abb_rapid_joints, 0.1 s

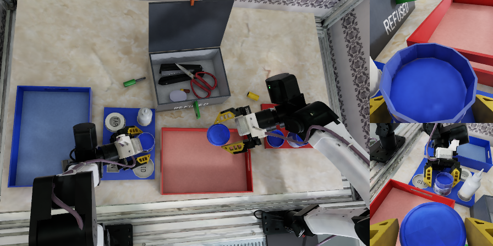R joints 24 96 73 -46 -62 -73, 263 -26 202, -19 87 -45, 95 27 12, 59. L joints 7 103 23 21 66 56, 265 170 25, 27 -90 -35, -96 -29 0, 68. Camera 153 202 860, 20 -19 -96, -5 -98 19
T_ROB_R: MoveAbsJ [23.6,95.5,73.4,-45.7,-62.1,-73.1], vmax, fine, tool0;
T_ROB_R: g_MoveTo 59.0;
T_ROB_L: MoveAbsJ [6.5,102.7,23.2,21.4,66.4,56.0], vmax, fine, tool0;
T_ROB_L: g_MoveTo 67.8;

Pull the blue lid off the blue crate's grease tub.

T_ROB_R: g_MoveTo 18.8;
T_ROB_L: MoveAbsJ [7.2,100.7,23.1,21.1,67.7,55.6], vmax, fine, tool0;
T_ROB_L: g_MoveTo 68.2;
